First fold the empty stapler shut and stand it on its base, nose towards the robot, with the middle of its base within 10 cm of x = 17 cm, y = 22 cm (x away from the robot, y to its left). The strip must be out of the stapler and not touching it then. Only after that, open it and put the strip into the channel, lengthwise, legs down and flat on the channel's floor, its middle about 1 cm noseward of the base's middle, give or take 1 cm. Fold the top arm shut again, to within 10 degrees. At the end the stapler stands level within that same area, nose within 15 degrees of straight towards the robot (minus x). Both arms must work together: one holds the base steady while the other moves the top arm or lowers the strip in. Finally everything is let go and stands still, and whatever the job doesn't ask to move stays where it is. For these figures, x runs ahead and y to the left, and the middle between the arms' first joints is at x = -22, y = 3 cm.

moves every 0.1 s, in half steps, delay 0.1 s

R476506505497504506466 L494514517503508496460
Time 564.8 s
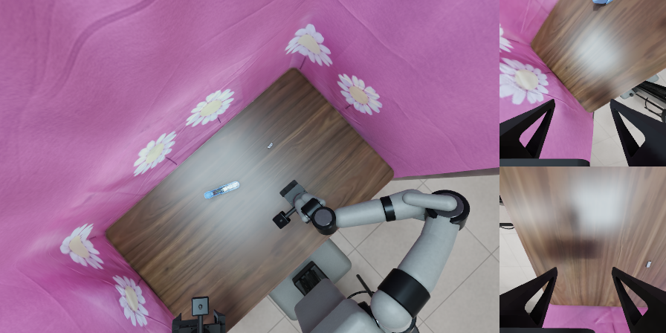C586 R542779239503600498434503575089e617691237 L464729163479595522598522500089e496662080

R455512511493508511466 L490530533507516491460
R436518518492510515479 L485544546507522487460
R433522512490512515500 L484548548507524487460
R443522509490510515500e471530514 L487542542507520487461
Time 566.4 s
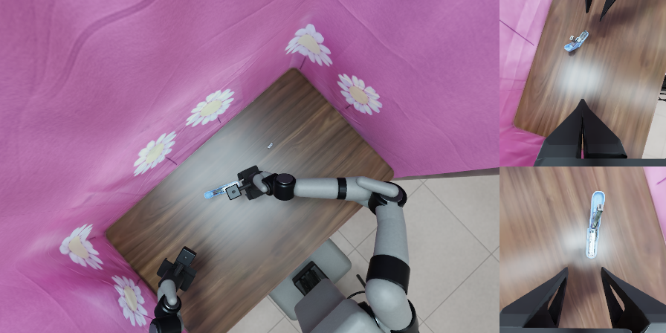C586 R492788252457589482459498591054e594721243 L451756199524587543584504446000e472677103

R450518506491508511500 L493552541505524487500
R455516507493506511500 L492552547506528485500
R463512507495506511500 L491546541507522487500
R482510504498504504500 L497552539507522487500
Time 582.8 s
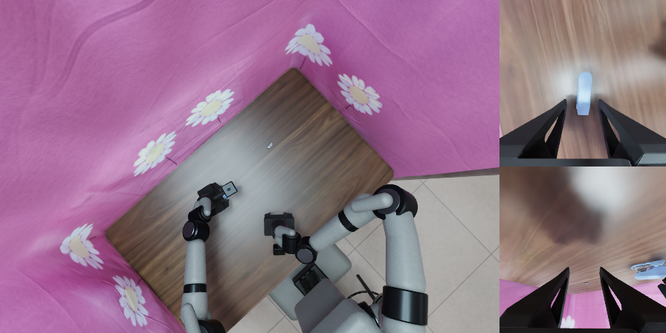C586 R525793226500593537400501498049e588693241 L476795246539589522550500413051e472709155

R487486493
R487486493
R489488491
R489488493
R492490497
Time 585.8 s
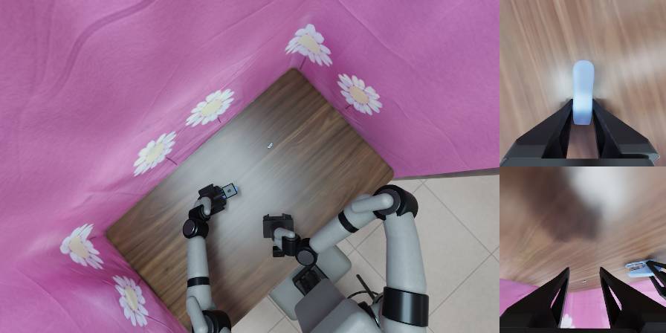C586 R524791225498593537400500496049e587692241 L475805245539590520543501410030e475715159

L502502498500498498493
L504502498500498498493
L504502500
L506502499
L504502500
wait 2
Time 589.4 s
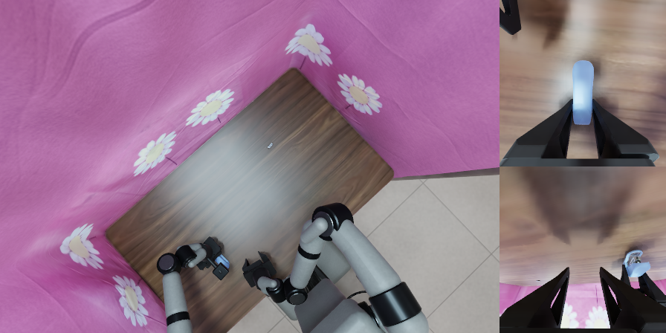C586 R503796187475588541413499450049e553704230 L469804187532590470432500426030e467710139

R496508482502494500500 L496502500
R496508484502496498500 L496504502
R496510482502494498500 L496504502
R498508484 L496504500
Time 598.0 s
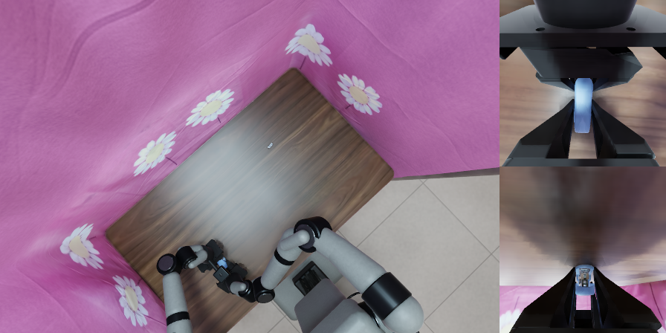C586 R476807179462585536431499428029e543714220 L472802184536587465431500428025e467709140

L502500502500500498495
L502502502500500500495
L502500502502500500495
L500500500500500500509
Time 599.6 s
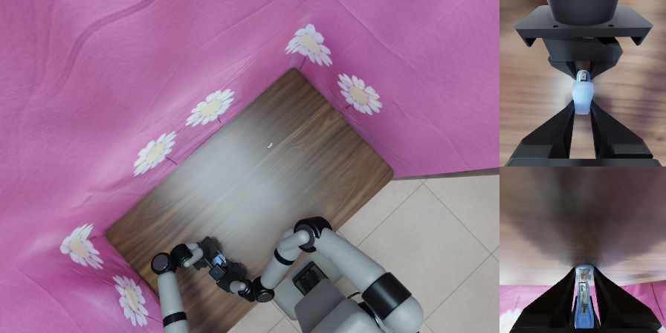C586 R476807180462585537431500428029e543714220 L467796189532590469430501429024e467706141

L489504507
L491504507
L491506507
L491508507
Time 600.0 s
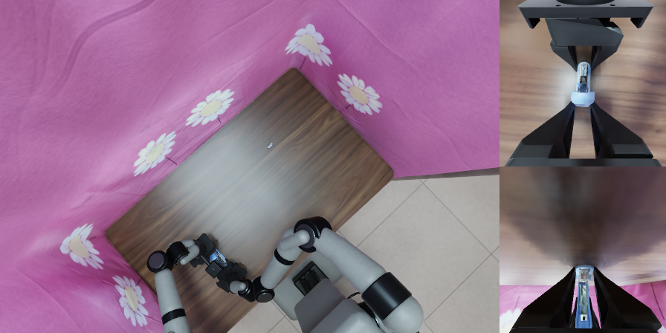C586 R476807180462585537431500428029e543714220 L464795191532590471431501428024e467707144

L491510507
L496510502
L500508498
L502506496
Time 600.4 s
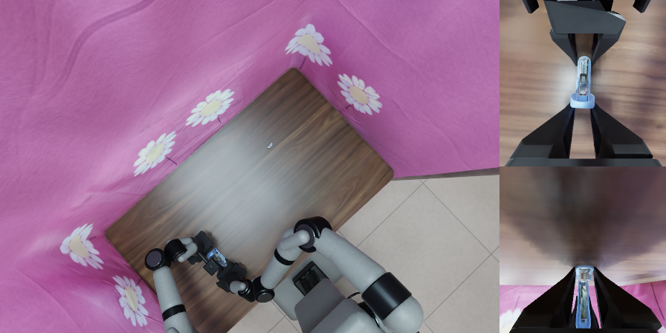C586 R476807180462585537431500428029e543714220 L463796193532590471431501428023e468708146

L503506494
L503506494
L502506496
L502506496
L501506494
L502504496
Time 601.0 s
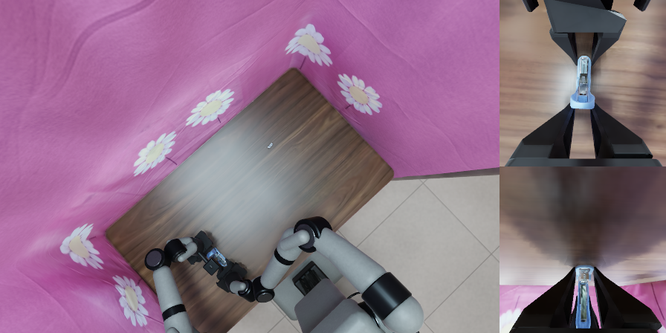C586 R476807180462585537431500428029e543714220 L463796193532590471431501428023e468708146

L502504496
L502502496
L500502496
L500502498
hold
R500498502500500500514
R500496500
R498494502
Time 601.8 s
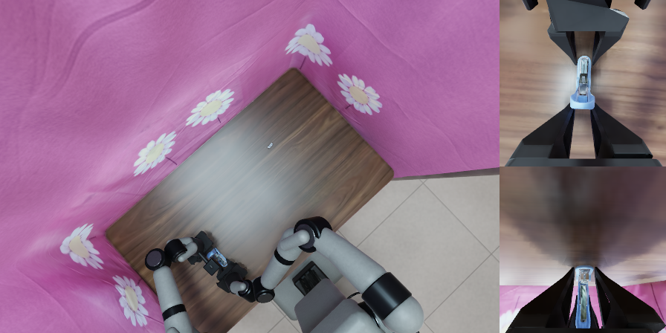C586 R476807179462585536431500428037e543714221 L463796193532590471431501428023e468709146

R499492506502502502494
R497490508502502502504
R497490510502502502507
R508488503502502502507
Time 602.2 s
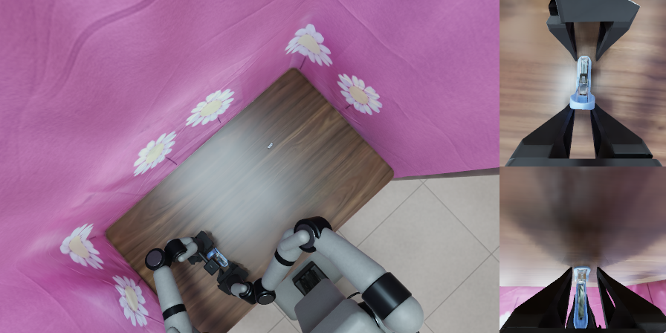C586 R477806177462586535432499427042e543714221 L463797193532590471431501428023e468709146

R521486491
R541482491500508500495
R557480503500514498495
R558478527500520498492
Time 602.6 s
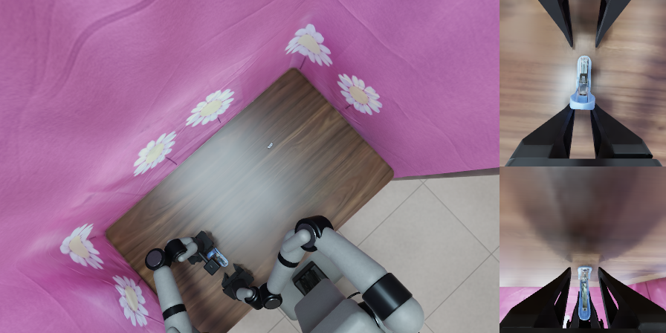C586 R484803174464587534429499430042e544713222 L463797193532590471431501428023e468709146

R558480549500524498492
R546484551502522498492
R537488560502522498500
R532488569500526500500
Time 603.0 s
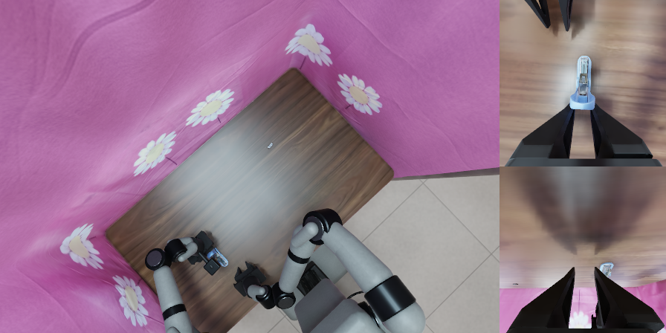C586 R495800179472589537420499440031e549711227 L463797193532590471431501428023e468709146

R531490573500526500500
R521492576500526500500
R514492579500526502500
R510492585502526504500
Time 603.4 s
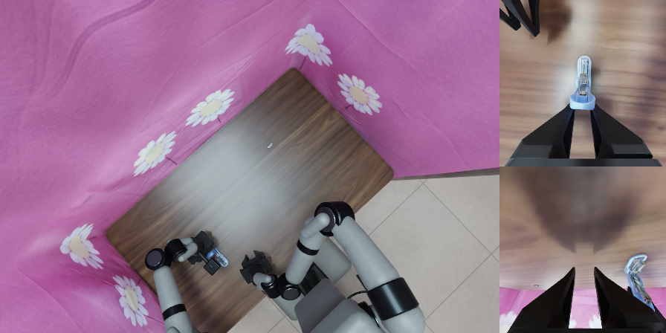C586 R502799191480590539411500454031e556708232 L463797193532590471431501428023e468709146

R512494585502526502500
R508492586500526504500
R508492586500526504500
R514494585502528502500
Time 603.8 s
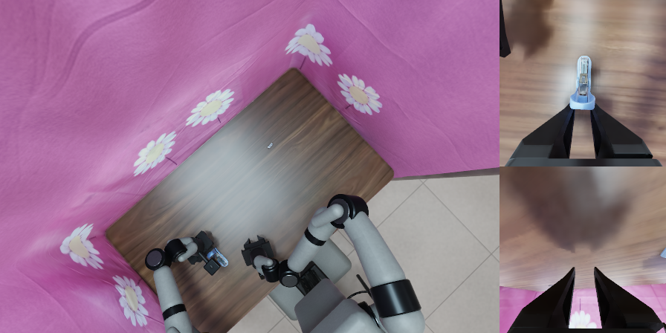C586 R504799205487590541405500470031e564706236 L463797193532590471431501428023e468709146

R512494585502528502500
R510494585500526502500
R512496587500526502500
R517498589502526502500
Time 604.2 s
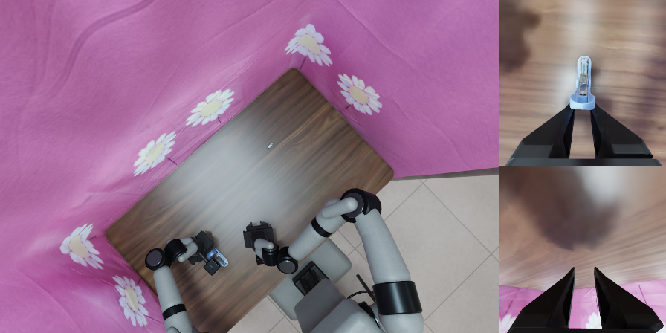C586 R507798220493591542401499487031e572704239 L463797193532590471431501428023e468709146

R518500584502526500500
R516500585500526500500
R516498585500526502500
R520498586502528502500
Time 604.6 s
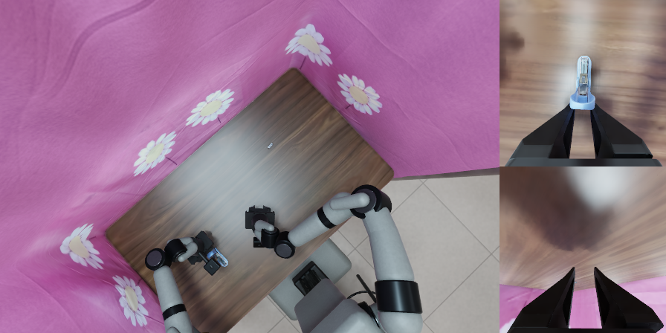C586 R509797234500591541400499504031e578703241 L463797193532590471431501428023e468709146

R520500584502526500500
R516500583500526500500
R518498582500526500500
R520498584502526500500
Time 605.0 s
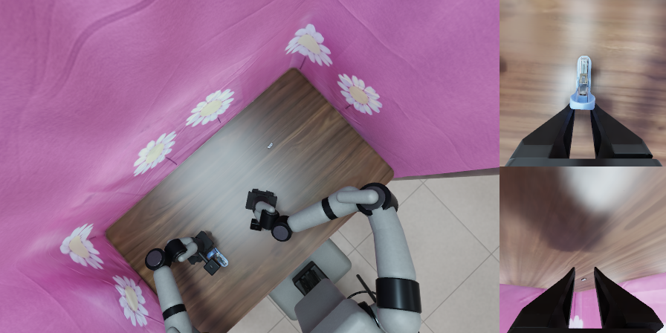C586 R512797249508592540402499521031e582703242 L463797193532590471431501428023e468709146

R520498584502526500500
R520498582500526500500
R520498580500526500500
R522500582502526500500
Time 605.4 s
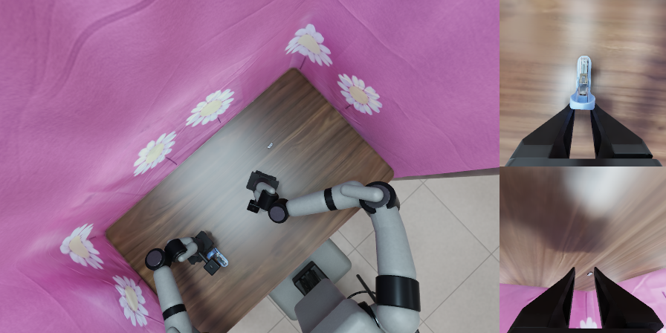C586 R515797264514592537407499538031e584704243 L463797193532590471431501428023e468709146

R522500580502526500500
R521498576500526500500
R518498566500522500500
R515498555500518498500
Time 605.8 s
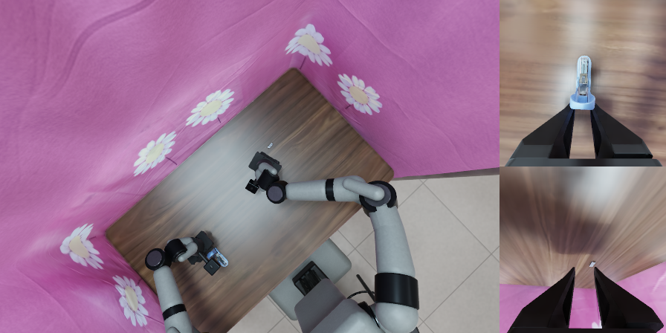C586 R518797279520592534415498553031e583706243 L463797193532590471431501428023e468709146

R509500541500514498500
R503500524500508500500
R505500522500508500500
R505498524500508500500
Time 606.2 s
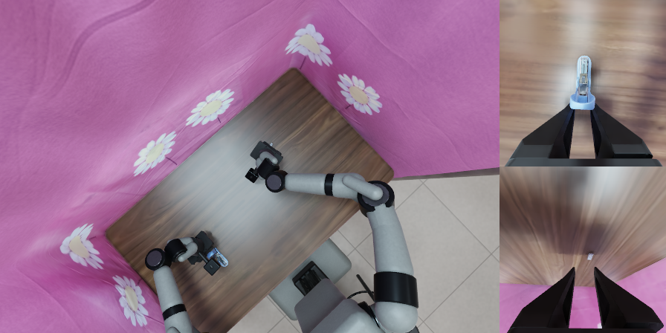C586 R520797286523592532420499560031e582707243 L463797193532590471431501428023e468709146

R505496526500510500500
R502496520500508500500
R502498516
R504498514500504500500
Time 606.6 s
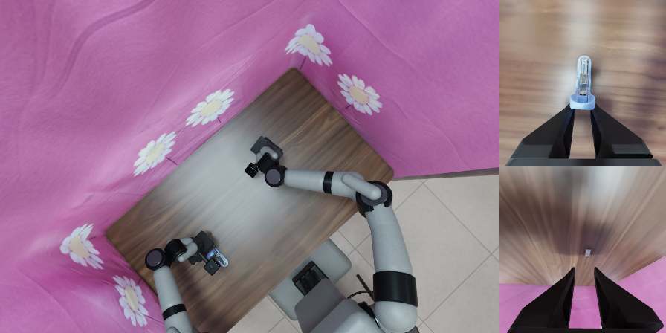C586 R520797290524592530423499563031e581707243 L463797193532590471431501428023e468709146

R504498516
R504498516502506500500
R504498516502506500500
R501498512
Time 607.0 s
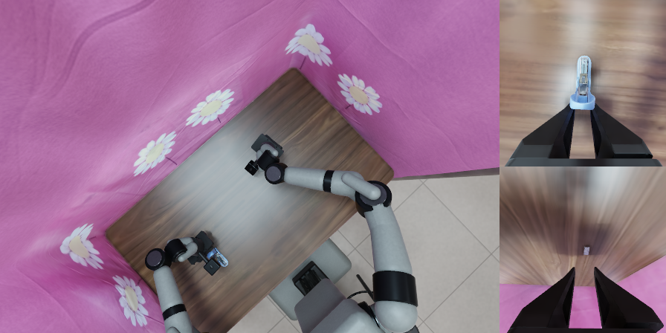C586 R521797292524592530424499565031e581708243 L463797193532590471431501428023e468709146

R503496510
R501496508
R501496506
R501496506
R503496506
R501496506
R500498504
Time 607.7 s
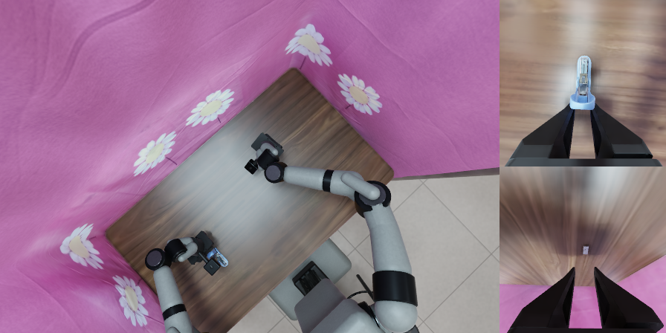C586 R521797292525592529424499566031e580708243 L463797193532590471431501428023e468709146

hold
hold
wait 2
R496512498500502500500
R493524495500504500500
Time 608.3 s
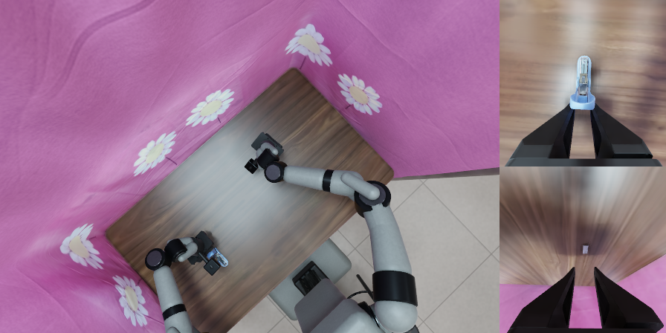C586 R521797293525592529425499566031e580708243 L463797193532590471431501428023e468709146

R493534491498504500500
R493534491498504500500
R495528495
R496520497
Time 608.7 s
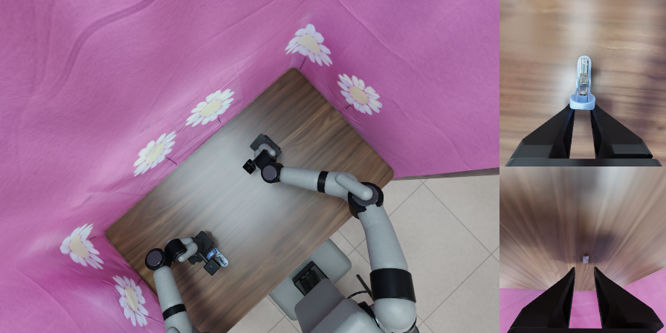C586 R520803292527592528427501568031e577712242 L463797193532590471431501428023e468709146

R496516498
R498514500
R498514500
R498512500
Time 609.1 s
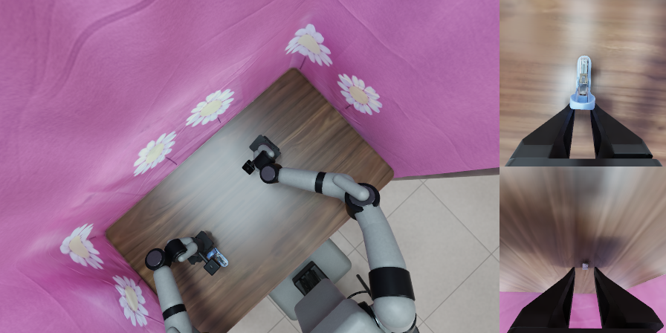C586 R520805291527592528427500569031e576714242 L463797193532590471431501428023e468709146

R500510500
R500510500
R498510500
R498512500
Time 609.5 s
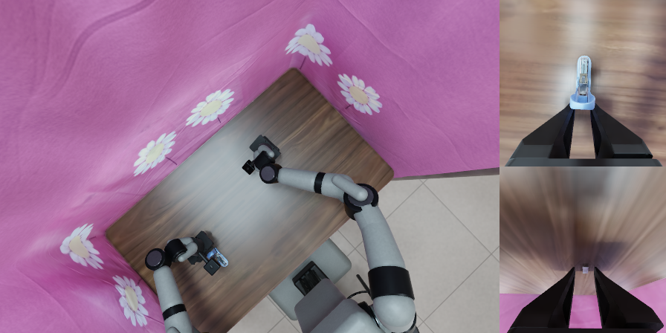C586 R520807292527592528428500569031e575715241 L463797193532590471431501428023e468709146

R498508498
R498506498
R500506498
R500506498
R500506498
R500506498
R500506498
R500506498
R500506498
R500506496
R500506498
R500506498
R500506496
R502504498
R502502500
R502502500500500500495
R502502500500500500495
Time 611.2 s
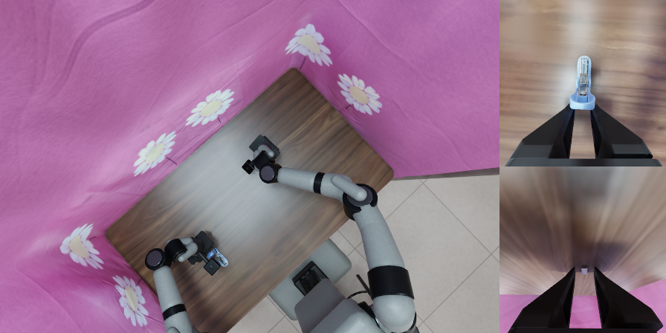C586 R519807292526592528428500569029e575715241 L463797193532590471431501428023e468709146

R504502498500500500492
R504502498500500498492
R504502500500500498492
R502500500500500500492
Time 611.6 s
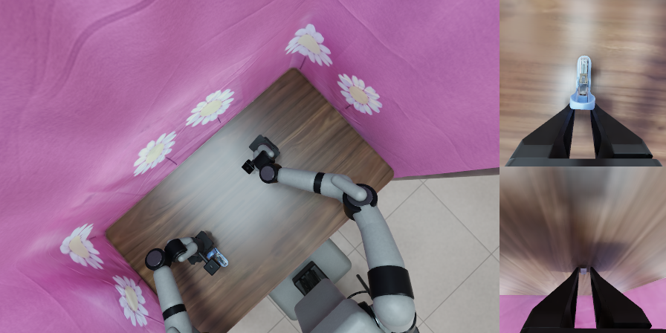C586 R519807292526592529427499569018e575715241 L463797193532590471431501428023e468709146

R502500500500500500493
R502500500500502500495
hold
hold
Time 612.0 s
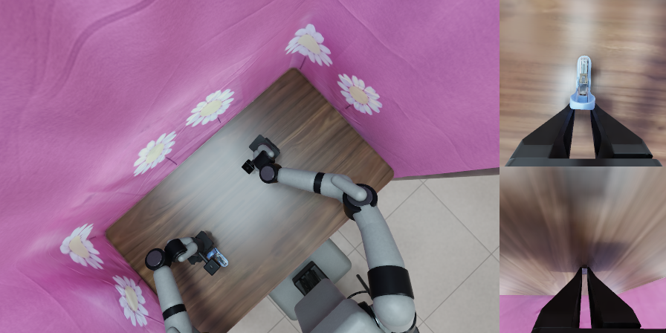C586 R519807292526592529427499569008e575715241 L463797193532590471431501428023e468709146

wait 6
R499486494500498500500
R499472488500496500500
R494466466500486498500
R489458455504480500500
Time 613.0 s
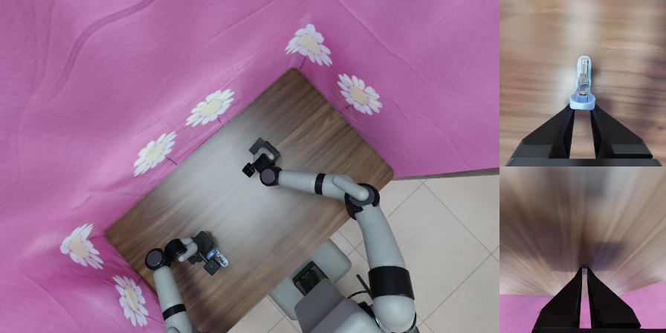C586 R519806288526593528426500567008e577714242 L463797193532590471431501428023e468709146

R483468442504476502500
R485480439504476500500
R487486443504478500500
R483486444504476502500
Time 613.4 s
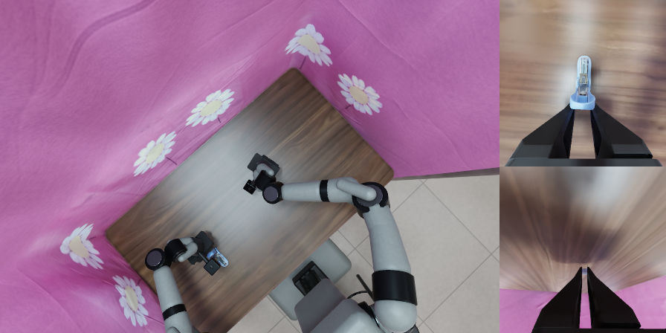C586 R517803274522592532416501555008e581709242 L463797193532590471431501428023e468709146

R481484442506474501500
R481484442506474501500
R486486467504484502500
R482486468504484503500
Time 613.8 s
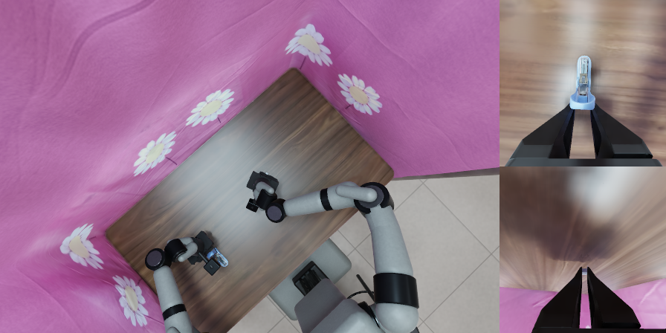C586 R515802261517592535409501540008e581707242 L463797193532590471431501428023e468709146

R480486454506478503500
R477490428502472502500
R479488458502484502500
R477486462504484503500
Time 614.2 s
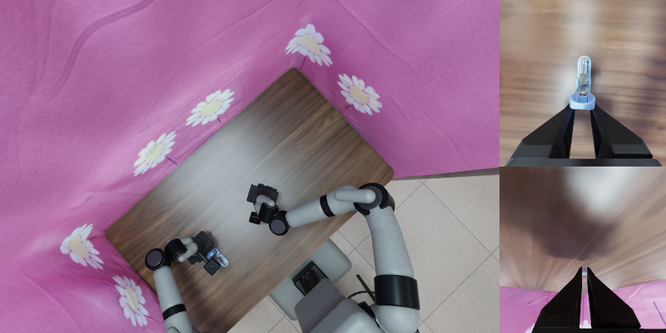C586 R514802250512592538404501528008e581706242 L463797193532590471431501428023e468709146

R478486450506478503500
R477490426502472502500
R478488454502482502500
R479486462504482502500
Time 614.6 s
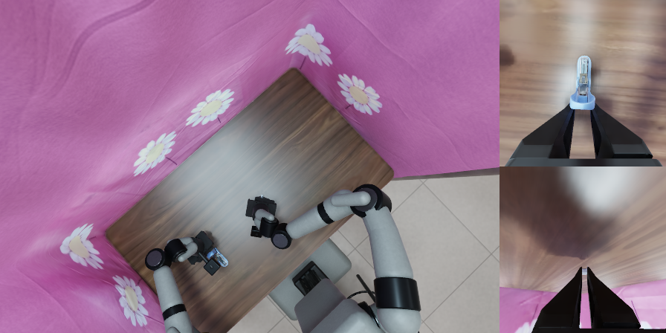C586 R511801239506591540401499515008e578706241 L463797193532590471431501428023e468709146

R482488448504478502500
R479490426502474502500
R480490454502482502500
R481488460504482502500
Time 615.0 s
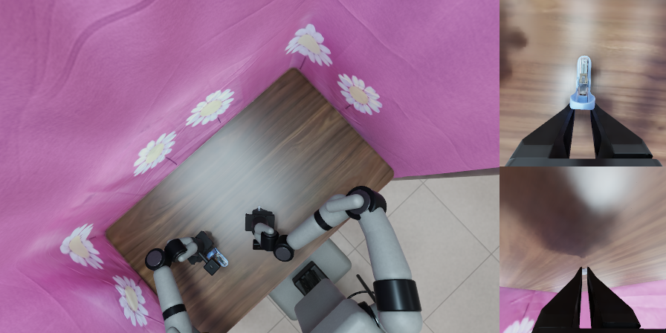C586 R509800229500591541400499502008e574705240 L463797193532590471431501428023e468709146

R479488446504478502500
R479492426502474500500
R480490452502482502500
R483490458504482502500
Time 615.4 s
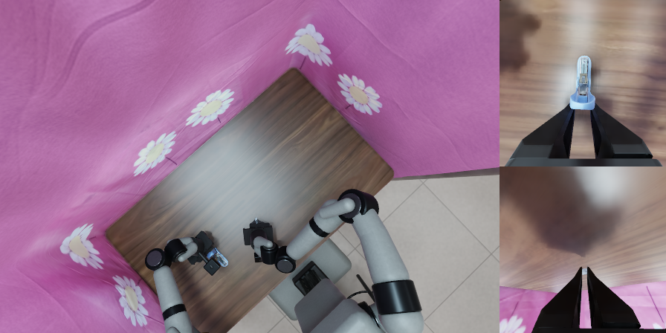C586 R506800218495591542401499489008e569706238 L463797193532590471431501428023e468709146

R481490446504478502500
R479490424502472502500
R482488452502482504500
R485490458504484502500
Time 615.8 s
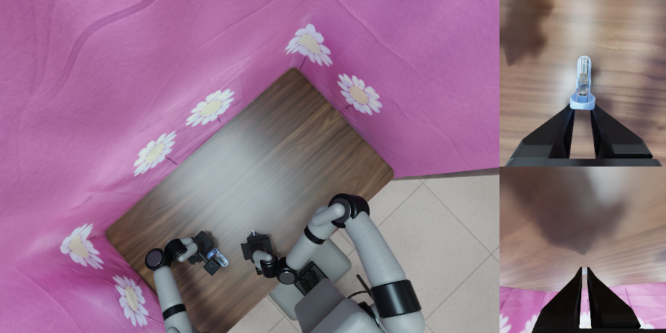C586 R504799206488590542403499476008e563706236 L463797193532590471431501428023e468709146

R481490446504478502500
R479492426502472502500
R484492454502482502500
R484494454504482500500
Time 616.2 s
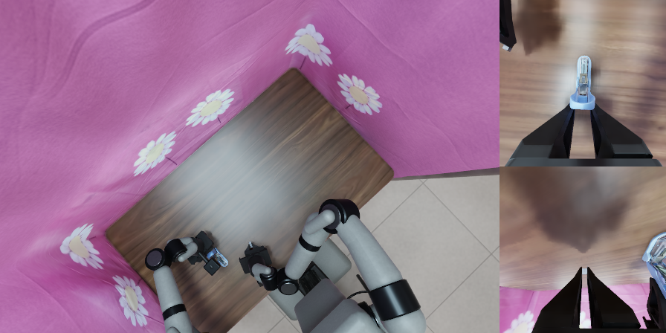C586 R501798196483590541407499464008e557707233 L463797193532590471431501428023e468709146

R479494444504476500500
R476492432502472500500
R463496442502474500500
R453502447502472500500
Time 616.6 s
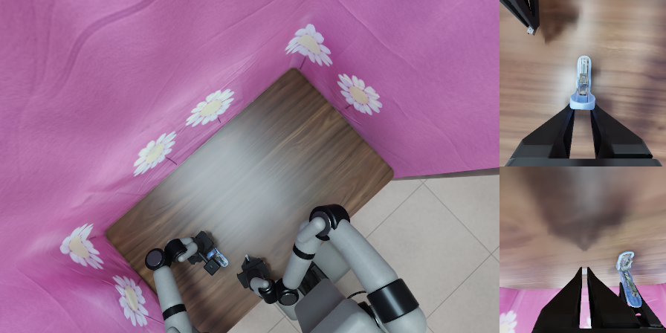C586 R498797184478590538413500451008e551707229 L463797193532590471431501428023e468709146

R461500464500480500500
R452500470496484498500
R441506477496482497500
R449502482496488500500
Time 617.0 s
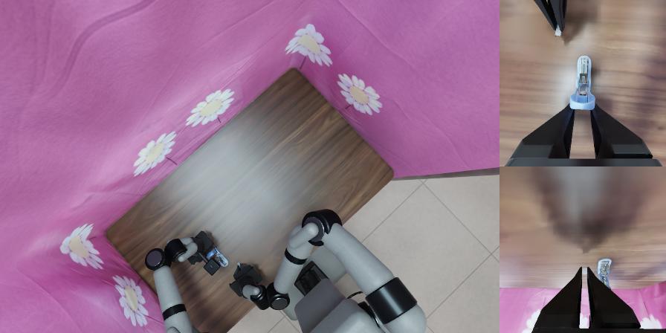C586 R490798178475590535421501439008e547708226 L463797193532590471431501428023e468709146

R460502487496490500500
R459506493496490498500
R458502501498492500500
R470502504498494500500e489492493
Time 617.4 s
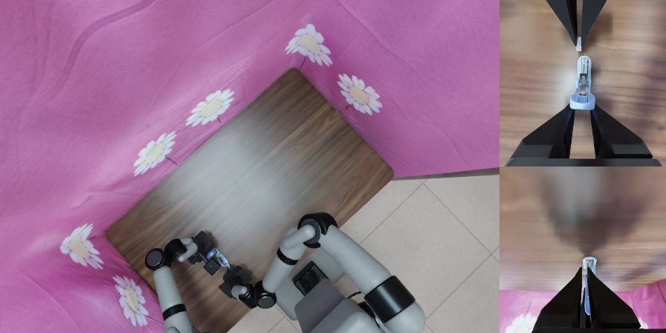C586 R482799177473591531425500434008e545710224 L463797193532590471431501428023e468709146

R477502507
R475498513500496500500
R475496513
R483496508
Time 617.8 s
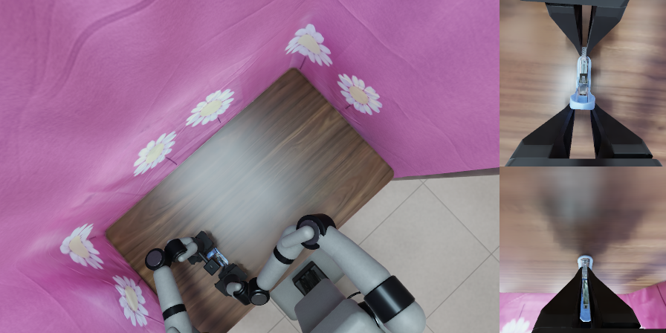C586 R478801178474592529426500433008e544710223 L463797193532590471431501428023e468709146

R487496506
R486494504
R485496508
R487496508498498500500
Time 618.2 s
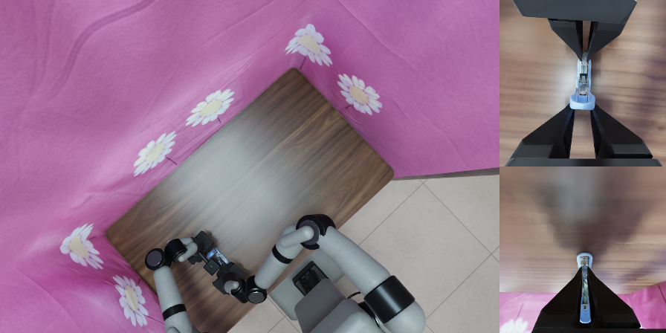C586 R477801179474592529426500432008e544709223 L463797193532590471431501428023e468709146

R487496510
R489496507
R493498509
R495498505
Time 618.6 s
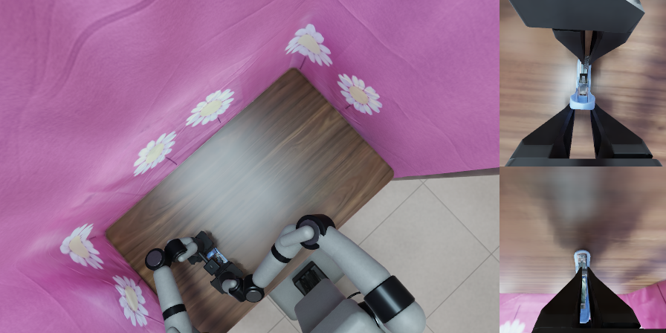C586 R475801179474593527427500432008e543709223 L463797193532590471431501428023e468709146

R495498505
R495496505
R496496502
R496496502
R497498504
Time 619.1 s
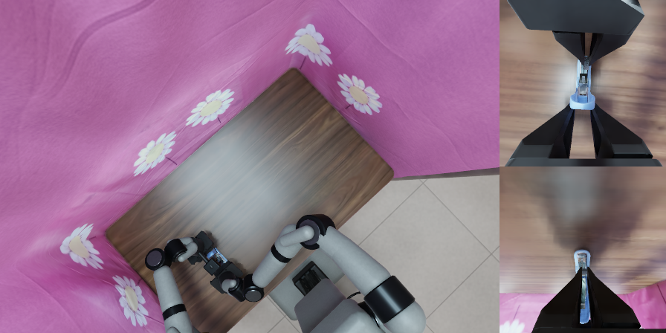C586 R475801179474593527427500432008e543709223 L463797193532590471431501428023e468709146

R498498502
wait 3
R500502504
R503504506
R503506506
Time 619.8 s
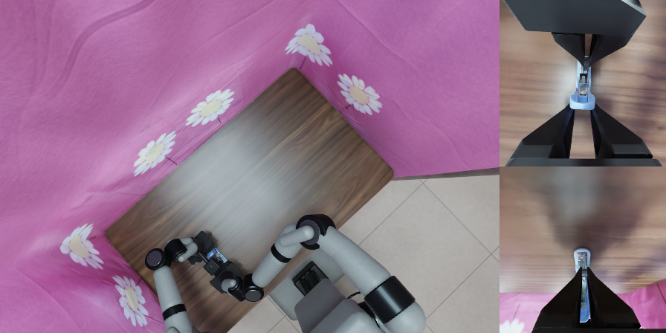C586 R475800180474593527427500432008e543709223 L463797193532590471431501428023e468709146

R505508505
R504506502
R502504502
R502504500
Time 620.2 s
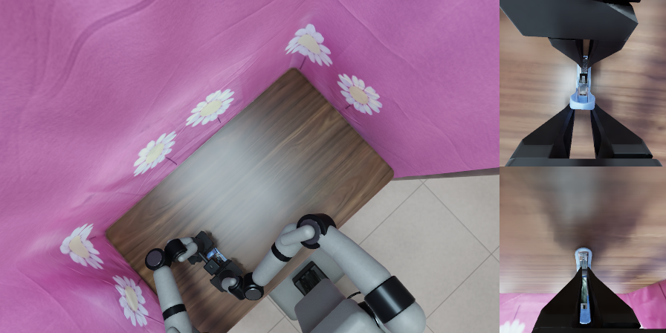C586 R475801181474592527427499432008e544709223 L463797193532590471431501428023e468709146

R502504500
R502504500
R502504500
hold
hold
hold
R504502500
R504500500
hold
hold
hold
hold
R498500496
R495500495
R496498497
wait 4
R498500496
R498500496
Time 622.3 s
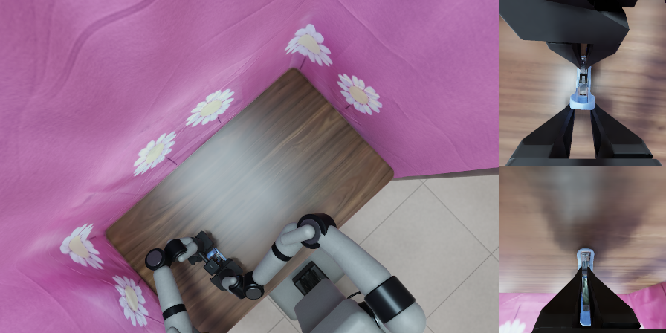C586 R475801181474592528427500432008e544709224 L463797193532590471431501428023e468709146

R498500496
hold
hold
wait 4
R500500500500500500535
